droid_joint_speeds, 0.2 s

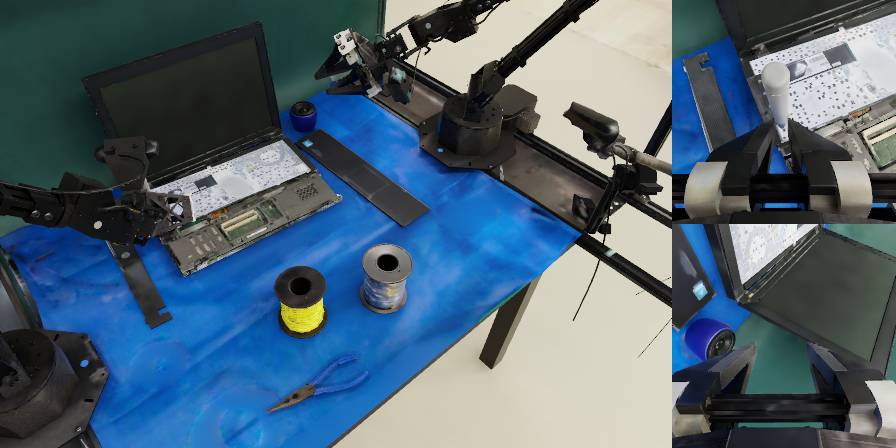R joints -52 -34 68 -79 -20 -36, 198 -233 155, 45 76 -47, 3 51 86, 45. L joints 6 -8 57 81 40 -122, 160 178 86, 67 -37 -64, -48 -88 0, 5. Camera -537 343 747, 52 -43 -73, -63 -77 0

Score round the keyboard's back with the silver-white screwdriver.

[0.00, 0.00, 0.00, 0.00, 0.00, 0.00, 0.29, 0.01, -0.01, 0.01, 0.01, 0.00, -0.01, 1.00]
